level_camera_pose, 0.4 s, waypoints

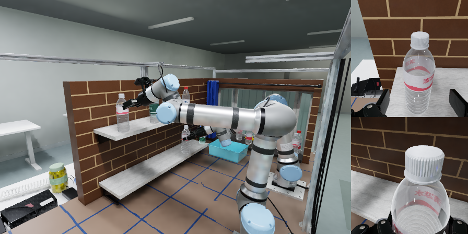R 71 461 1311, -87 42 25, 27 0 96, 66. L -240 165 954, -73 42 53, 59 1 81, 88. Camera 774, 0 22 97, 100 0 0
R518615578413542525527500596066 L440541488427542553559501581088

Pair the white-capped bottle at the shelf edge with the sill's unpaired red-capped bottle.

R540613610420542543547500588026
